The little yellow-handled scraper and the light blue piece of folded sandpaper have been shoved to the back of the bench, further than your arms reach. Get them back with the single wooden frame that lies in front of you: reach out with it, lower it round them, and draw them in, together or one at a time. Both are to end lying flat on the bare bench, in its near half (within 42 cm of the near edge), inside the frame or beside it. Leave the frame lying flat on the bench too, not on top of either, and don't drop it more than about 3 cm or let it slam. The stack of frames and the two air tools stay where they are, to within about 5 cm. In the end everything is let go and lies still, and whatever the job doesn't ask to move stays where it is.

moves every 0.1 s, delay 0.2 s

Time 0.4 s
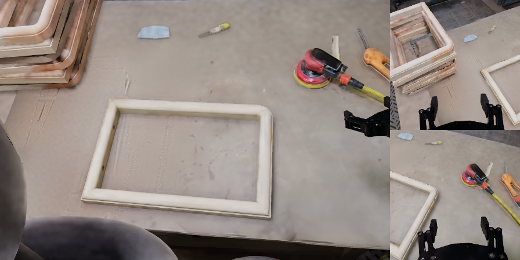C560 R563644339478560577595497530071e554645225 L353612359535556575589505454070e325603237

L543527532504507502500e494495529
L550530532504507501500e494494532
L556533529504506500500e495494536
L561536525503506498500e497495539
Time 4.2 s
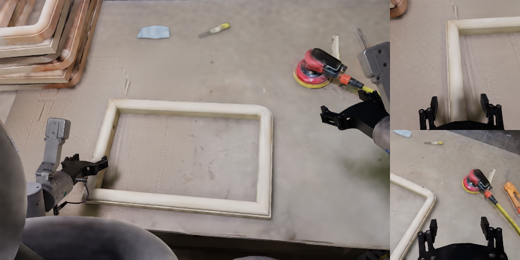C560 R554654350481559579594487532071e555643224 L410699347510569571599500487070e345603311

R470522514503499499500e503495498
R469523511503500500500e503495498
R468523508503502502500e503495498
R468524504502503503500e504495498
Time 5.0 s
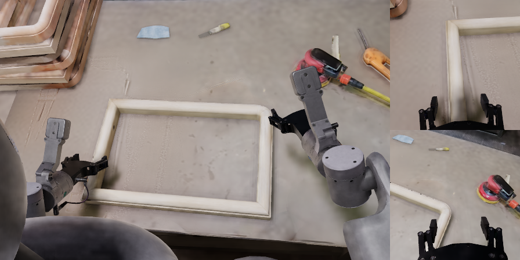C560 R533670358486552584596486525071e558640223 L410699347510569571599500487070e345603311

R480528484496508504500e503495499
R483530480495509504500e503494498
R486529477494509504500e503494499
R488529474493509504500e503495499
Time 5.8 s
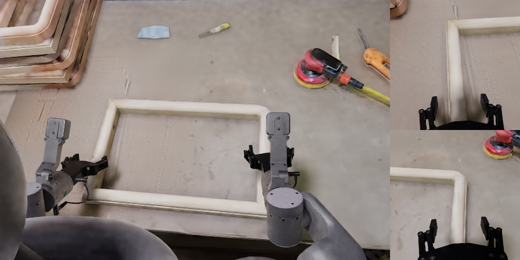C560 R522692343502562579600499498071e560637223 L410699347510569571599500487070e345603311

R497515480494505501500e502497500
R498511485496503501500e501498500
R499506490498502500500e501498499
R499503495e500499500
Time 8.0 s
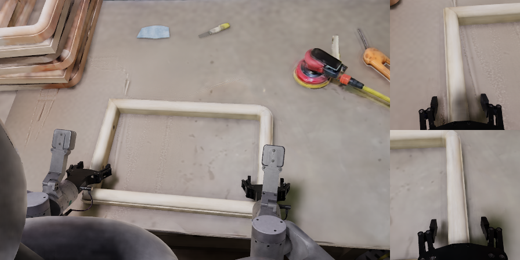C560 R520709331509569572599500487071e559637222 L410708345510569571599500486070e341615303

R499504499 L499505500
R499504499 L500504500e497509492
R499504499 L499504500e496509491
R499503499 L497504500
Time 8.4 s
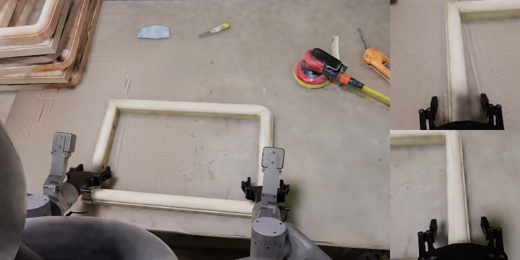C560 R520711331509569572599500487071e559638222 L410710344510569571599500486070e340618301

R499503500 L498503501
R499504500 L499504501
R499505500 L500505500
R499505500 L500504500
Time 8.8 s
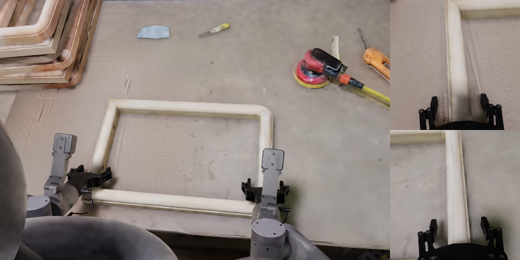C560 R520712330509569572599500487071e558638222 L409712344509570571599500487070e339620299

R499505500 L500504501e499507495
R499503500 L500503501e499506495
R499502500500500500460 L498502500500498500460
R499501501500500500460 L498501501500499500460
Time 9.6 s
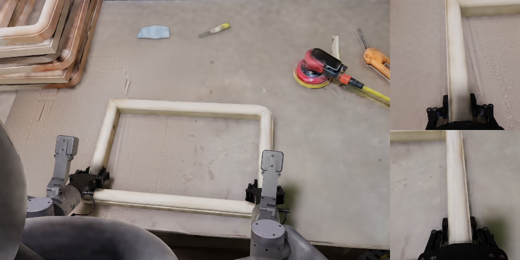C560 R520713331509569572599500487035e558639222 L409714344509570571599500487034e339622299

R500500500500500500466 L499500501500500500466
hold
hold
hold
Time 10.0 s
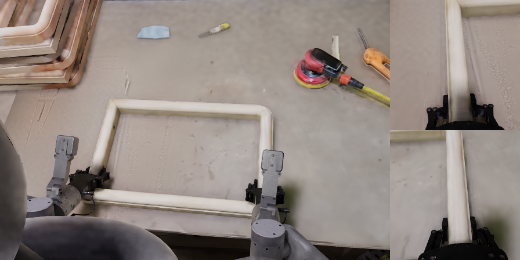C560 R520713331509569572599500487035e558639222 L409714344509570571599500487034e339622299

hold
R500496504 L499496505501500500490
R500492509501500500490 L499492509
R501489513503500500490 L500488512503499500490
R502486515504500499490 L501486514504499499490
R502485515503500499490 L501486514504499499490
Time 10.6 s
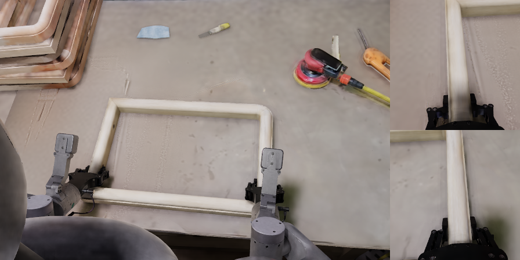C560 R520712332509569572599500488035e558639223 L409712346509569571599500487034e339621299

R502484516503500499490 L501485515503499499490
R502487513503500500490 L501487513503500499490
R501489514503500500490 L500489515503500499490
R501490517503500500490 L500491516503499500490
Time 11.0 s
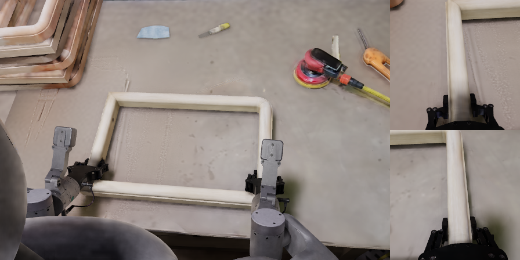C560 R520709336509567573599500488035e558641224 L409709350509568573599500488034e339619299

R502490519504500499490 L501490518504499500490
R502491519504500499490 L501491518504499500490
R501491518503500500490 L500492517503499500490
R501491518 L500491518503500499490
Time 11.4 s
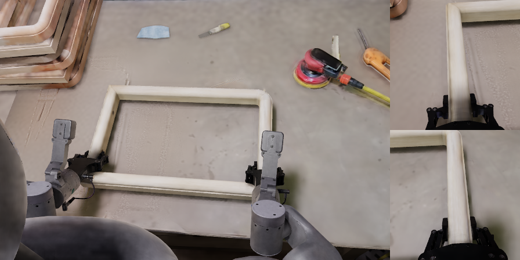C560 R521707342509565575599500488035e557642227 L409707354509566575599500488034e339618300

R501491515503500500490 L500492515503500499490
R501491516503500500490 L500492515503499500490
R501492517503500500490 L500492516
R501491519503500500490 L500491518503499500490
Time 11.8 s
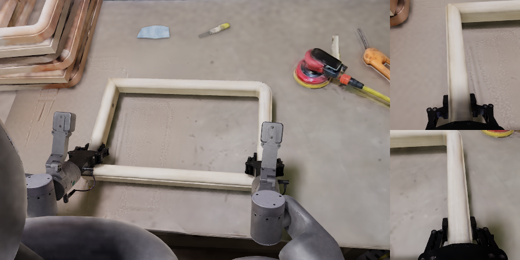C560 R521705346508564576599500489035e557645230 L410705359509565576599500489034e339618301

R501491519503500499490 L500491518504499500490
R501491519503500499490 L500492518504499499490
R502490519503500500490 L500492518503500499490
R502490519503500500490 L501491518503500499490
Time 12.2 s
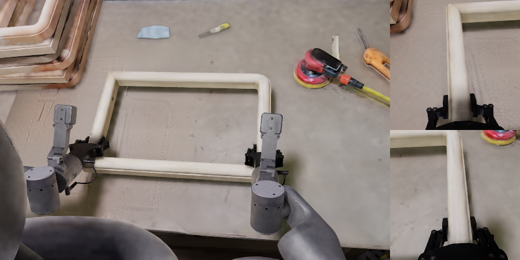C560 R521704352508563577599500489035e556647233 L410704364508563577599500489034e340617302

R502490519503500500490 L501490518503499500490
R502492514503500499490 L501492514
R502493514 L501494514
R501495516 L500496516
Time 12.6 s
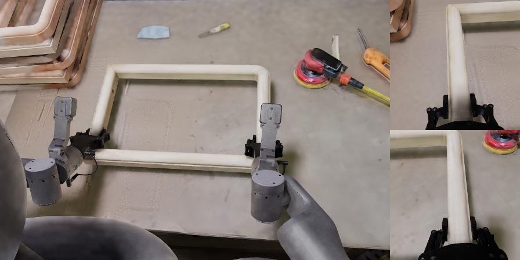C560 R521702357508562578599500490035e555649236 L410702368508562578599500489034e341617303

R501494519 L500495519
R501494519 L500494519
R502494519 L501494519
R502494519502499500490 L501494518
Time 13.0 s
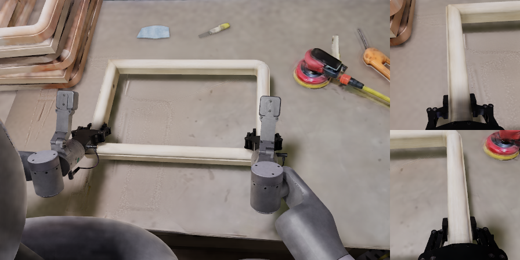C560 R521702362508561579599500490035e554651240 L410702373508562578599500490034e342617304

R502494520 L501495518
R502494519 L501495518
R502494515 L501495514
R502494515 L501494514502499500490
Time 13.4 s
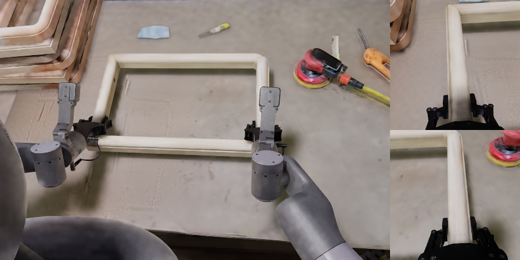C560 R522702369507561579600500491035e553653245 L410702379508562578600500490034e344617306

R502494517 L501495516
R502493519 L501494518
R501493520 L500494519
R502493520 L501495519
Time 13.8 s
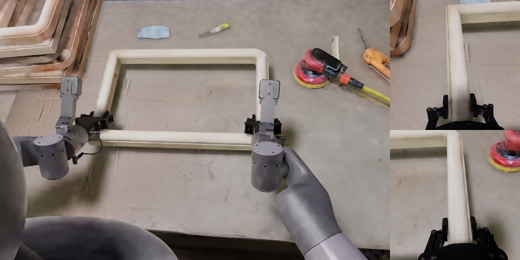C560 R522703374507561579600500491035e551654249 L411702384507562578600500491034e345617308

R502493520 L501494518
R502493519 L501494518
R502493519502500500490 L501495518
R502493515 L501495514
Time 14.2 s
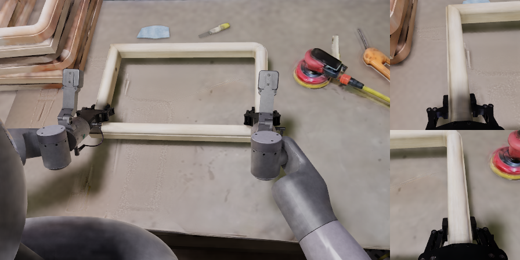C560 R522703380507561579600500491035e550656254 L411702389507562578600500491034e347617309

R502493515 L501494514
R502493517 L501495515502499500490
R503492520 L501494518
R502492520502499500490 L501495518
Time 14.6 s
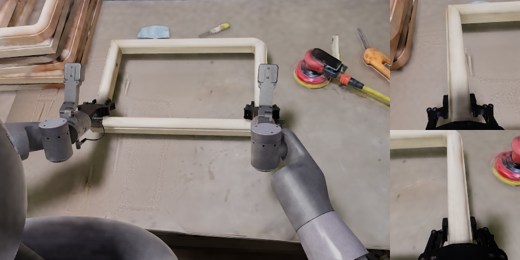C560 R522703384506561579600500492035e548656258 L411702394507561579600500491034e349617311

R501493520 L500495518
R502492520 L501494518
R502492519 L501494518
R502492519 L501494518
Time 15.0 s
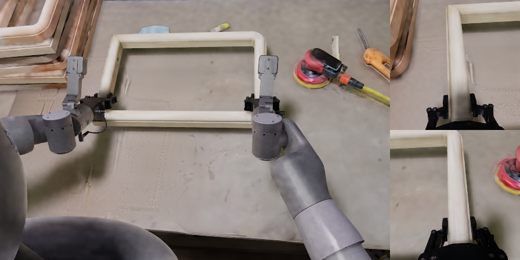C560 R523703390505561579600501493035e547656262 L411702398506561579600500492034e351618312

R501493515 L500494514
R502493516 L501494514501499500490
R502493517 L501495515
R502492519 L501494518
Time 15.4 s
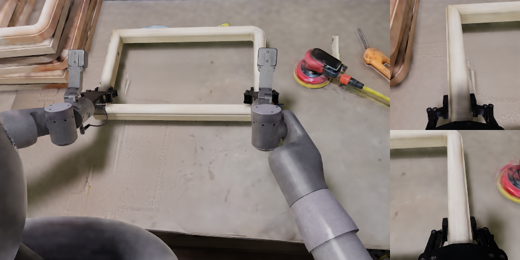C560 R523703396505561579600501493035e545656268 L411702404506562579600500492034e353618314

R501492520 L500494518
R502492520501500499490 L501494518
R502492520 L501494518
R502492520 L501493518
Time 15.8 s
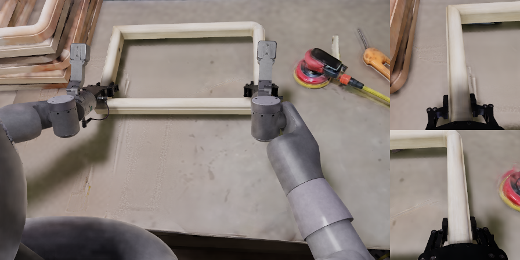C560 R523703401505561579600500493035e544656272 L411703408506562578600500493034e355618316

R502492519502500500490 L501494518502499500490
R503492515 L502494514
R502492515 L501494514
R501493517 L500495515
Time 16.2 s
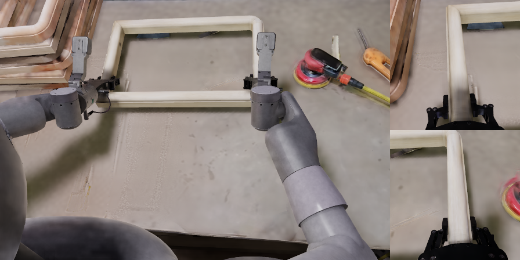C560 R524703407505561579600500493035e542655277 L412702414505561579600500493034e358619317

R501492519 L500495517
R501492519502499500490 L500495517
R501492519 L501495517
R502492519 L501495517
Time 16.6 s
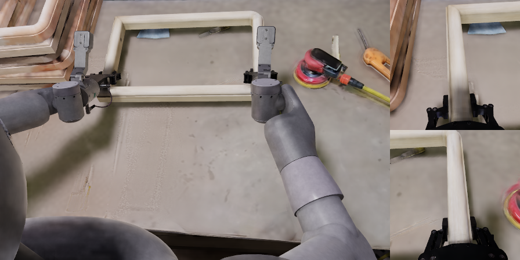C560 R524703412505561579600500494035e540654282 L412702418505561579600500493034e361620319

R501492520 L500495517
R501493519 L500495517
R502492515 L501495513501499500490
R502492514 L501496512
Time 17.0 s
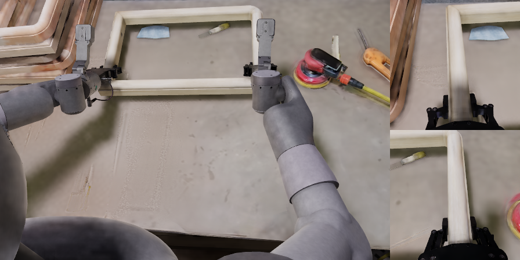C560 R524703418504561579600501495035e538652287 L412702425505561579600500494034e365620320

R501493515 L500496513
R500492515 L499495513
R501492514 L500495512
R501492514 L500495511
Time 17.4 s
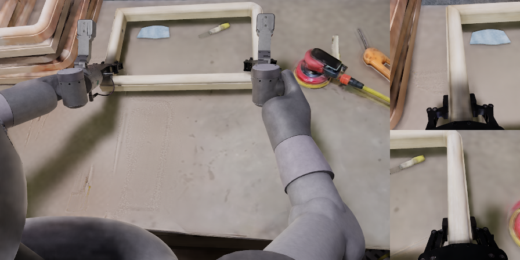C560 R524703422504561579600500495035e536650291 L413702428505562579600500494034e368621322

R501492513 L500496510
R501492512 L501496510
R502492511 L501496509
R501492510502499499490 L501496508
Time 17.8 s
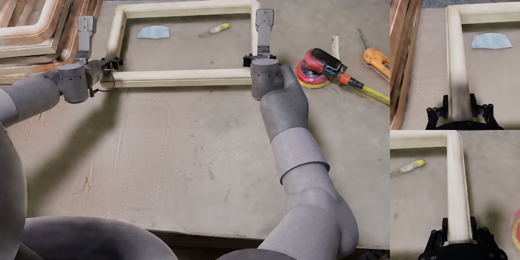C560 R524703425504561579600500495035e534649294 L412702431504561579600500494034e371621322

R501492509 L500496507
R501493508 L500496507502499500490
R501493508 L500496507
R500493508 L500496507
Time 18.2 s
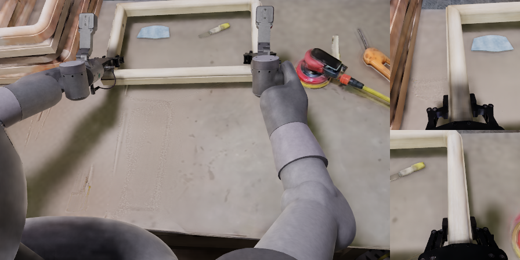C560 R525703428504561579600500496035e533647297 L413702433504561579600500495034e373622323

R499493509 L499495508
R499493509 L499495508
R499493508 L499495507
R500493508 L499495507
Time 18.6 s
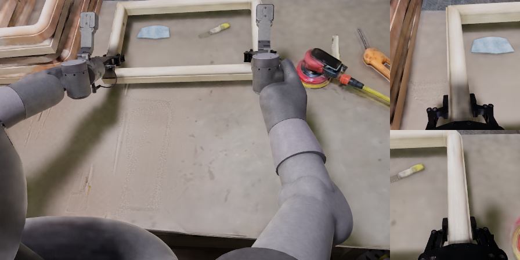C560 R525703429504561579600500496035e532646298 L413702435504561579600500495034e375622323

R500493508 L499496507
R500493509 L499496507
R500493508 L499496507
R500493507 L499496506
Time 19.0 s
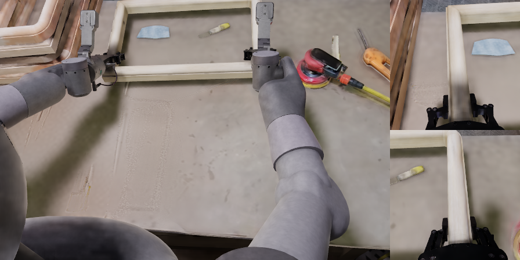C560 R525703431504561579600500496035e530645300 L413702436504561579600500495034e377623324

R500493505 L499495504
R500493504 L499496503
R500493504 L499496503
R500493504 L499496503
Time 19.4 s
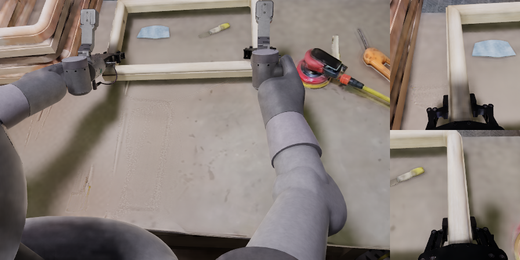C560 R525703432504561579600500496035e530644301 L413702437504561579600500495034e378623324

R500494503 L499496503
R500495503 L499496502
R500496502 L499497502
R500497501 L500498501
hold
